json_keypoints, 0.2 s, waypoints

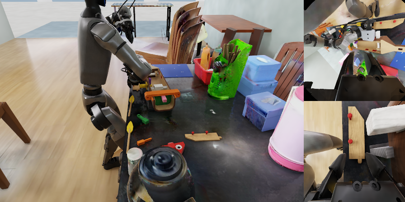R 157 7 18, 15 47 -87, 93 -36 -3, 47. L 161 65 260, -3 -66 -75, 51 64 -58, 23. Camera -124 -886 519, 33 78 -54, 92 -39 0
{"right": {"points": [138.9, -48.7, 122.2, 126.1, 19.3, 18.7, 188.5, -5.0, 16.6]}, "left": {"points": [164.4, 143.9, 349.8, 171.9, 78.2, 247.5, 150.2, 51.1, 272.1]}}

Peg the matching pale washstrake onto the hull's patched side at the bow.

{"right": {"points": [133.7, -46.5, 115.1, 116.4, 21.0, 11.7, 179.7, -2.9, 7.7]}, "left": {"points": [164.5, 143.9, 349.8, 171.8, 77.9, 247.7, 150.5, 51.3, 271.9]}}
